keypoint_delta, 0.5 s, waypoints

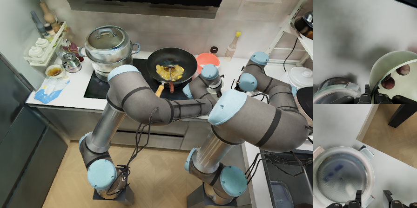R 480 883 627, 0 100 0, -94 0 -35, 35. L 393 890 678, 45 85 28, -20 -21 96, 5. Camera 1031, 1 84 55, 100 -1 0

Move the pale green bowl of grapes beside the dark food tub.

R500500500496500498504500502 L506536505502500494499498504
